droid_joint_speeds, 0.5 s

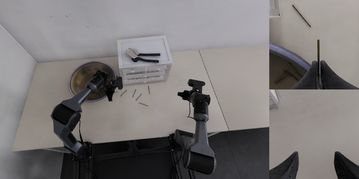R joints -12 55 -41 0 49 0, 221 -376 196, 48 -19 -86, -33 -94 2, 50. L joints -36 104 -80 0 64 54, 318 94 136, 10 -6 -99, -99 -6 -9, 3. Camera -115 -32 988, 46 -2 -89, -9 -100 -2

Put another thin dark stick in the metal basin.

[0.00, 0.00, 0.00, 0.00, 0.00, 0.00, 0.49, 0.35, 0.07, -0.06, -0.10, 0.01, 0.32, 1.00]
